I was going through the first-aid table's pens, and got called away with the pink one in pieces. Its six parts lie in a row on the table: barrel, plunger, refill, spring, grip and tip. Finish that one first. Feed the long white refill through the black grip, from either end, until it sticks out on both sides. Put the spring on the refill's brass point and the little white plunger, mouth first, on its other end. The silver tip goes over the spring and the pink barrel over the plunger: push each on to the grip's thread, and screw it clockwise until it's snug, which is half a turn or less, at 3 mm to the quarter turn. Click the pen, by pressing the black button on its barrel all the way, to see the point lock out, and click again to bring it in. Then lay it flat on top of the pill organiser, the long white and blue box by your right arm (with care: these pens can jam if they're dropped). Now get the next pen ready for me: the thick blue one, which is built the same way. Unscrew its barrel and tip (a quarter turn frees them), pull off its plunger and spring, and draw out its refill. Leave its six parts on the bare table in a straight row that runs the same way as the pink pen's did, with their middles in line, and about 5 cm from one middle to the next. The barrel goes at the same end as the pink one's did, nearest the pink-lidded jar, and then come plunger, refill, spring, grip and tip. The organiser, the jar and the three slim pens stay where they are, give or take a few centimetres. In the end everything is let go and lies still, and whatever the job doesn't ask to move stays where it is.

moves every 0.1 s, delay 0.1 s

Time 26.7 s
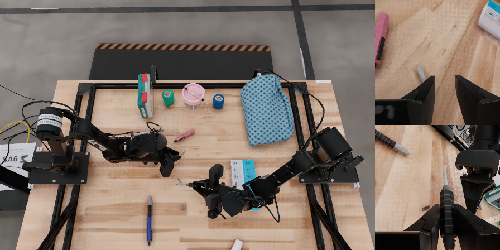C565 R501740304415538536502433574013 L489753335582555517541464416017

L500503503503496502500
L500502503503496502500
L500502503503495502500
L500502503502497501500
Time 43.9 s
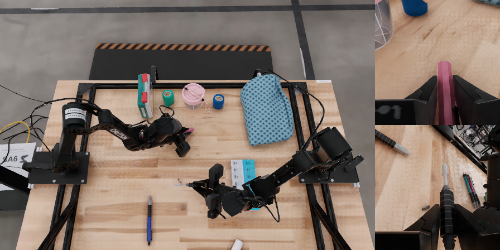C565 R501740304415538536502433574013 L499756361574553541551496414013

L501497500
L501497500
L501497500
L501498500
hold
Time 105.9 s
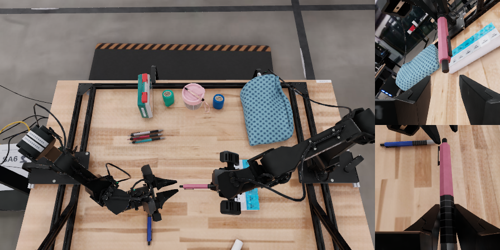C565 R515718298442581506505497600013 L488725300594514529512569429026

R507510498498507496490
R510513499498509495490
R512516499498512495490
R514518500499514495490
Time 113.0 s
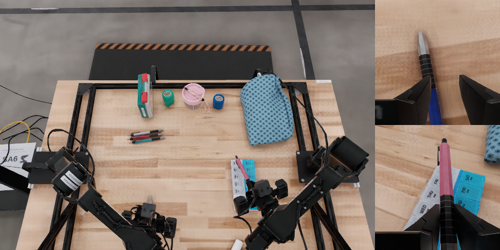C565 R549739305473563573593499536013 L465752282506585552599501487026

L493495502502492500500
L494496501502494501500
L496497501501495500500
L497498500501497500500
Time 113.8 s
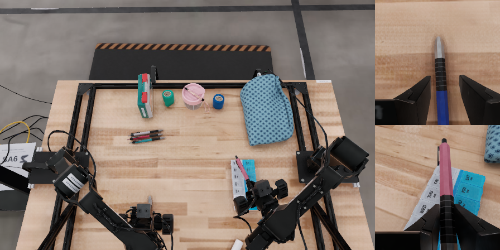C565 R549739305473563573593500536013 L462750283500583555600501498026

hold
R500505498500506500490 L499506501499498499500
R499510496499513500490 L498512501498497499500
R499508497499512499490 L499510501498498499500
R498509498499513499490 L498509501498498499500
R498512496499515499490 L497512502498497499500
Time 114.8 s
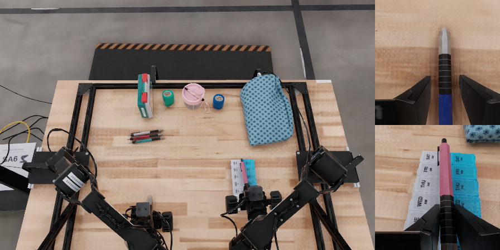C565 R548747302499565576600498503013 L461758283499585552600499503026

R500508499500504499490 L500505500
R500509500 L500505501
R500508500 L500505500
R500505501 L499504500
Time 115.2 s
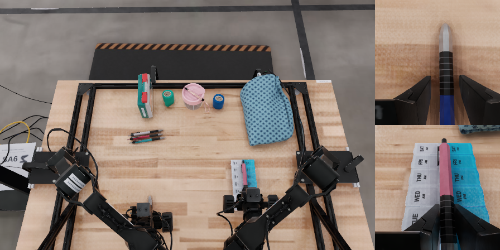C565 R548750302502565576600497500013 L461760283499585552600499503026

R500502501500501500514 L499502500500499500474
R500501500500500500514 L500500500500499500474
R500501500500500500512 L500500500500500500486
L500500500500500500488
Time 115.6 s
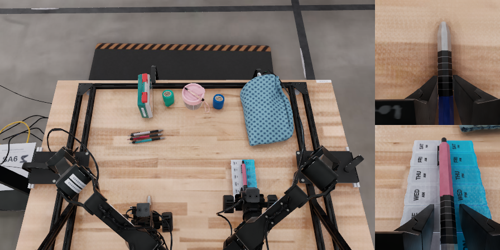C565 R548751302502565576600497499025 L461760283499585552600499504013

L500500501500500500488
L501499500500500499488
hold
R501495500 L500494500501502501490
R501491500 L501488502501503502490
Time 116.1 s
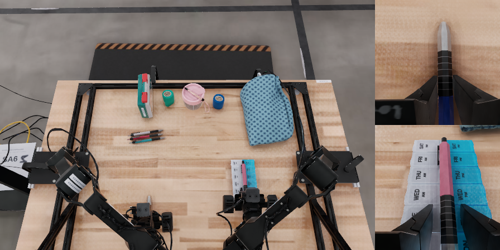C565 R548751303502565576600497499026 L461760284499585553600499503013

R499488500 L502485502502504501490
R499488500 L502485503502504501490
R500492500 L501490502501503500490
R497491499499496502500 L503492504502507502490
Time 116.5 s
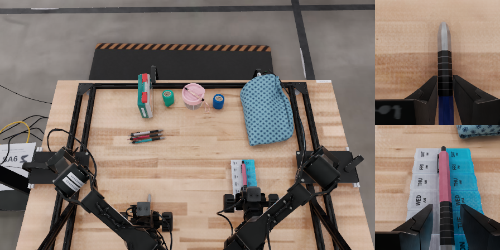C565 R548746303502565576600497499026 L461754284500584554600502498013

R494488500499492504500 L504494507505512504490
R494489500499492503500 L504494506505512504490
R494492500499491503500 L504494507506513504490
R493492499499489504500 L505493508507515505490
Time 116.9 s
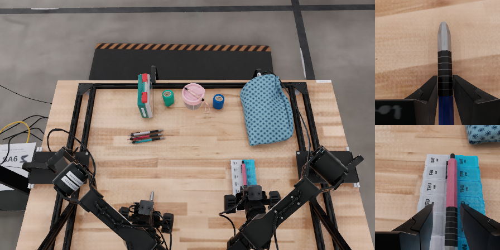C565 R546743303492566575600501510026 L463752287504581559598507483013

R492492500499488505500 L505493510508518506490
R491492500499488505500 L506493510508518506490
R491494501499488505500 L506493510507518506490
R491493500499488505500 L506493510508518506490
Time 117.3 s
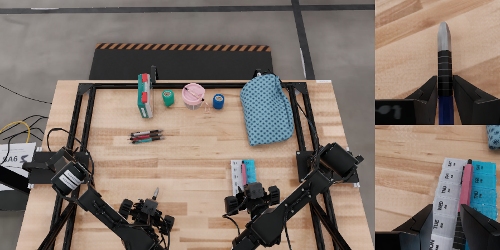C565 R542740303475566571596508527026 L465749291513575565590519460013

R492493500499488505500 L505493509508518506490
R492493500499488504500 L505494510508518506490
R491493500498488504500 L506493510507518506490
R492492500498488505500 L506493510508518506490
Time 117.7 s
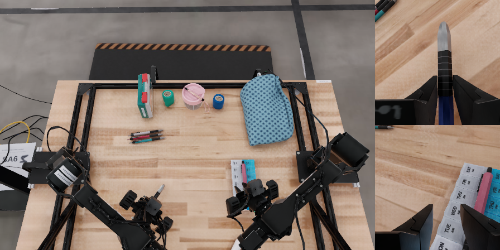C565 R539737303460566564590513542026 L467747294523570568575531442013

R492492499499488505500 L506493510508518506490
R492493500499488505500 L505493510508518506490
R491493500499488505500 L506494510508518506490
R492494500499488504500 L506494510508517506490
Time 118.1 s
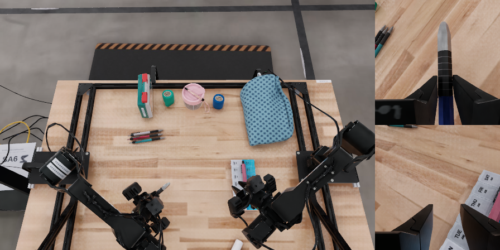C565 R536735303446564554580520556026 L469744299534566568555544429013

R492493500499488504500 L506493510507517506490
R492492500499488505500 L506493509507518506490
R492493499498488505500 L506493509508518506490
R492493499498488504500 L506493509508518506490
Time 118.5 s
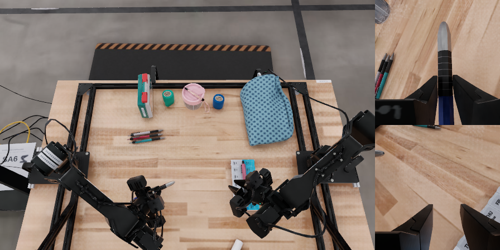C565 R533732303434562543568526569026 L472742302544563564532555423013

R492493499499488504500 L506493510508518506490
R492493500499488505500 L505493509508518506490
R492493500499488505500 L505493509508518506490
R492492499498487505500 L506493509508518505490
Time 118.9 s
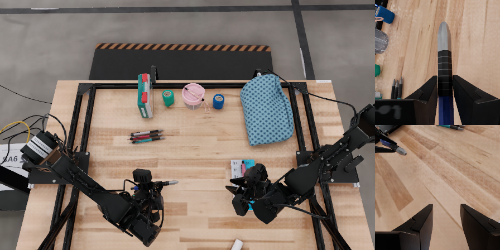C565 R529730302424558529554531578026 L474739306554561558507565424013

R495495500499492503500 L504496505505511503490
R498498500 L501499502502503501490
hold
hold
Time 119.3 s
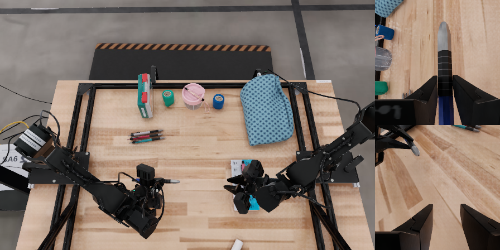C565 R528729302421557523547533582026 L474738307557561555498568427013

hold
hold
R498501499
R492503498497499500500
R483506494493497500500
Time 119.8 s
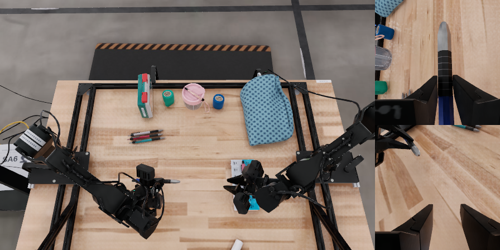C565 R527729302421557522547534581026 L475738307557561555498568427013

R475508492490494500500
R468510492489492501500
R463510494488491503500
R460509496487490504500
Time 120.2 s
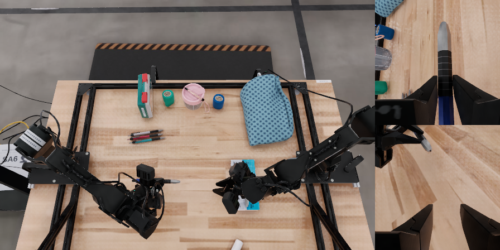C565 R515734299419558506540547579026 L475738307557561555498568427013

R460507499487489506500
R462505502489488507500
R465503507491488509500
R469502510492489509500
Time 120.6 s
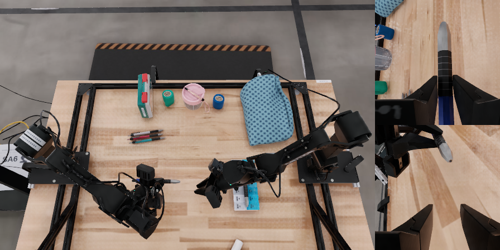C565 R500737300415550484523563574026 L475738307557561555498568427013

R476502510493489509500
R482501511495491508500
R487500510498494507500
R493501505499496504500
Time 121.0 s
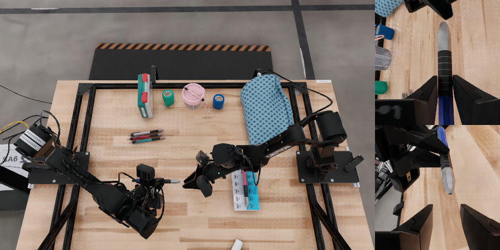C565 R492737305413539470508571570026 L475738307557561555498568427013

R497499501
hold
hold
hold
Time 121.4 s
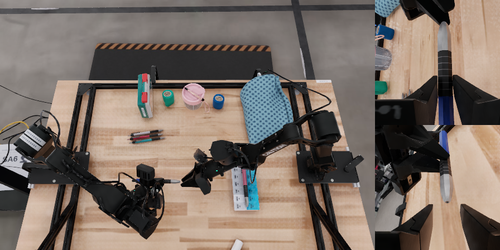C565 R491737305413538469506571570026 L475738307557561555498568427013

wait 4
R498500502 L502499500
R496499503 L504500500
R493498502 L507500500
R492500501 L509500500
R491500501 L509500500
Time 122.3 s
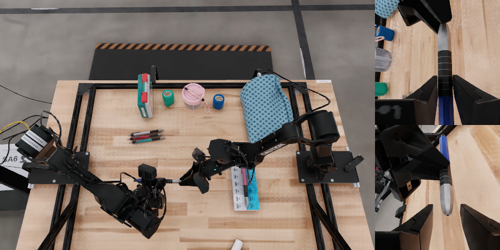C565 R489737306413537469506571570026 L477738307557561555499568427013

R493500501 L506500500
R497500500500500500474 L502500499
R500500500500500500474 L500501499
R500501499500500499486
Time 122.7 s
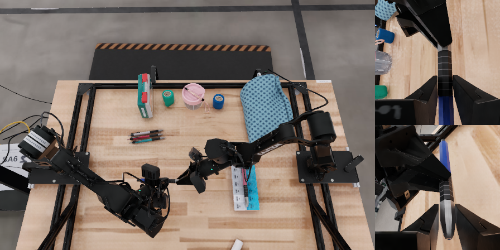C565 R487737306413538469506571570013 L479738307557561555499568427013

R500501500500500499488
R500499500500500500488
R501500500500500500488
R501501500508500499490 L500500500492501501490
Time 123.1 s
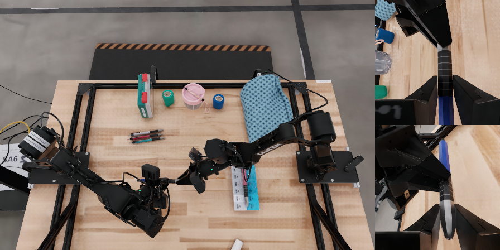C565 R487737306413538469506571570013 L479738307557561555499568427013

R500501500516500499490 L500500500484502501490
R500500499520500499490 L500501499480502501490
R501500500519500499490 L500501499480501500490
R501501501519500499490 L500500499481501500490
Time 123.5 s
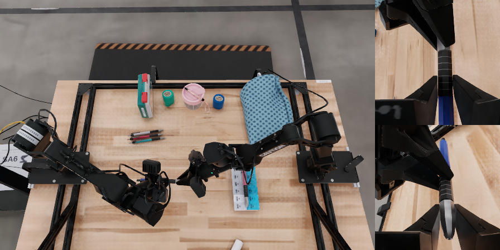C565 R487737306413545478506552585013 L479738307557573538497548413013

R501500501520501499490 L499501500481501500490
R500499500520501499490 L500501499480501500490
R501500501520501498490 L500501499480501501490
R501500501519500499490 L500501499480502501490
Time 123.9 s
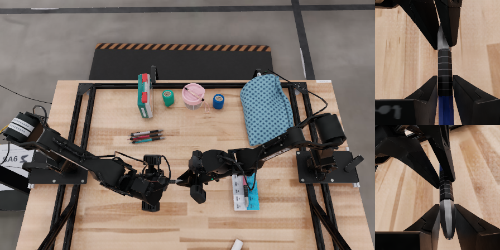C565 R488737306414551491506527596013 L479738307557580517496523403013

R501500501519500499490 L499500499480502500490
R500500501520500499490 L499500499480501500490
R500499501520501499490 L499500498481501501490
R501500500520501499490 L500500498481501501490
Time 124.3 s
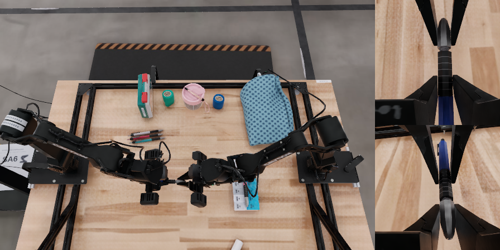C565 R488737306415552504504499600013 L478738306557582494496495400013

R501500501520501499490 L500500498480502500490
R503500500512500499490 L498500499487501500490
R505500500504500499490 L496500500496500500490
R505500500 L496500501
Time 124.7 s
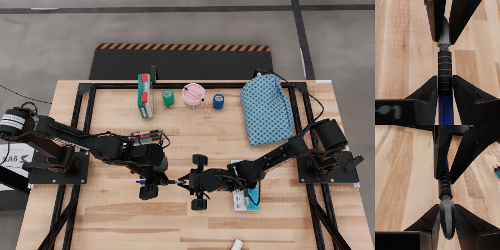C565 R489737306415552513504482598013 L478738306556580479495478403013

R505500499 L496501500
R505500501 L496500499
R505499501 L496500500
R503499500
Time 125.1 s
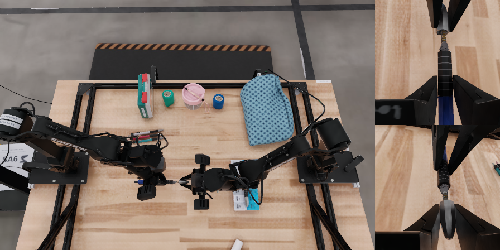C565 R491737306416552513504482598013 L476738306556580479495478403013

R502500500 L498501500
R503499500 L498501500
R503500500 L498500500
R503500500 L498500500
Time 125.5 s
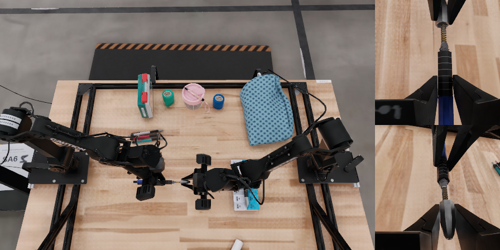C565 R492737306416552513504482598013 L476738306556580479495478403013

R502499500 L498500500
R502499500 L498500500
R503500499 L498500500
R503500499 L498499500
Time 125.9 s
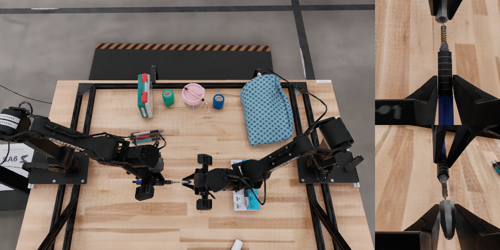C565 R493737306416552513504482598013 L475738306556580479495478403013

R503499501 L498500500
R503500500 L499500501
R503499500 L498500501
R503500500 L498500500
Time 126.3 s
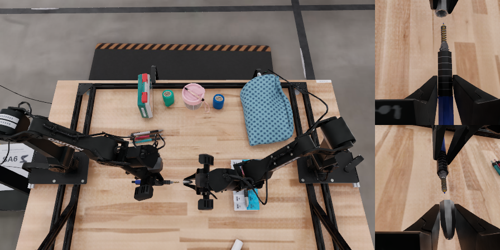C565 R494737306416552513504482598013 L474738306556580479495478403013

hold
hold
hold
hold
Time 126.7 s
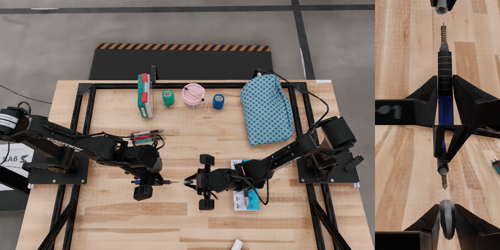C565 R494737306415552513504482598013 L474738306556580479495478403013

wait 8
R497505495498499501490
R492519483495498501490
R488535471491496501490
R488544463489495501490
R491543466489496501490
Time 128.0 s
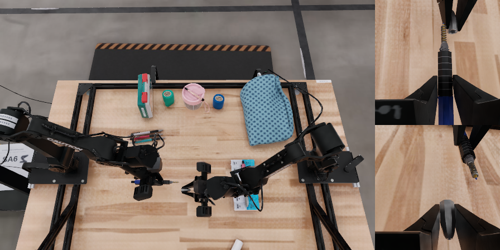C565 R491749297415552504500492600013 L474738306556580479495478403013

R495530477493497501490
R498513491497499500490
R499502498
hold
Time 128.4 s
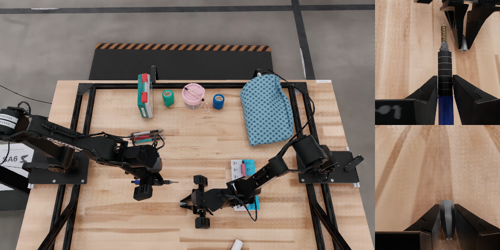C565 R490757291414552499498498600013 L474738306556580479495478403013

hold
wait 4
R501503500
R502507500500501500490
R502507501
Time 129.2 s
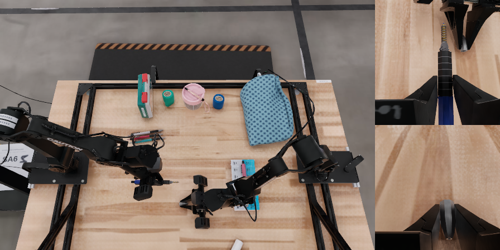C565 R490758291414551500499498600013 L474738306556580479495478403013

R501505501
R501505501500501500490
R502506500
R500504501
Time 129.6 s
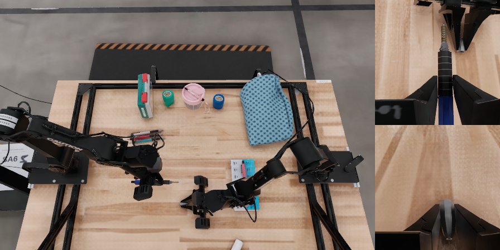C565 R490760291414551501500498600013 L474738306556580479495478403013

R501503501499500500514
R500502501499501500512
R501502500500500500510
hold
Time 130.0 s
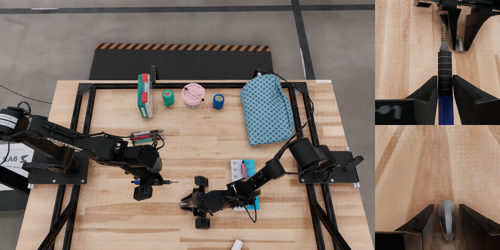C565 R490760291414551501500499600023 L474738306556580479495478403013

hold
hold
R502495500
R504490501
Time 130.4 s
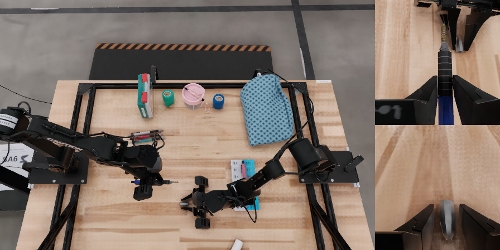C565 R491760291414551501500499600024 L474738306556580479495478403013

R504485500
R505485500
R503489499
R501495500
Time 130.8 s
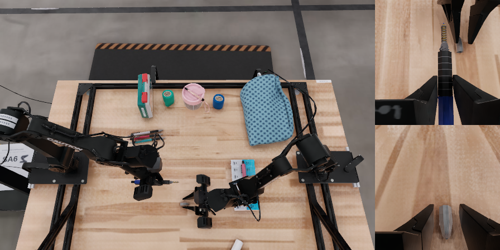C565 R492754291414551501500499600024 L474738306556580479495478403013

hold
hold
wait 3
R499495504500500499500
R496482515501501498500
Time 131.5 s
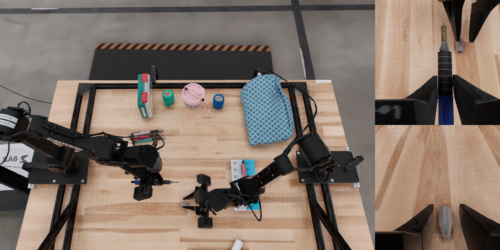C565 R492754291414552501500498600024 L474738306556580479495478403013

R494469528501501496500
R496460534500501496500
R500462533500501496500
R502474522
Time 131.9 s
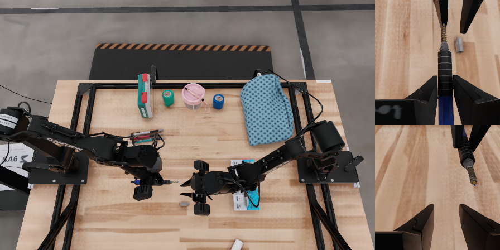C565 R490739303417556503502499600024 L474738306556580479495478403013

R502489509
R501498501
hold
hold
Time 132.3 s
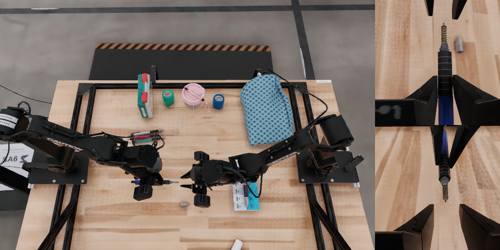C565 R491737306418556503502498600024 L474738306556580479495478403013

hold
R498501500 L502500499
R496501499 L503500500
R495500499 L505500500
R494500501 L506500500
R494501500 L506500500
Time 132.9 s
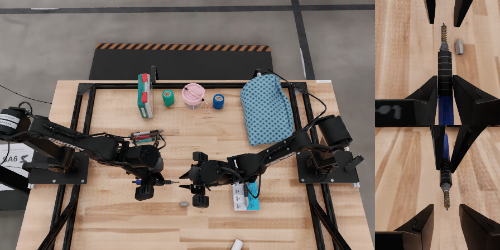C565 R489737306417556503502498600024 L476738306556580479495478403013

R495501500 L505500500
R497500500500500500476 L502501500
R499501500500500499476
R500501499500500500487
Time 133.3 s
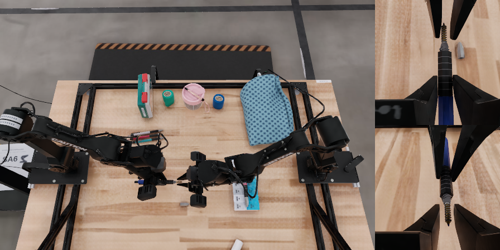C565 R488737306418557503502498600005 L477738306556580479496478403013

hold
hold
hold
R502500500 L498500500
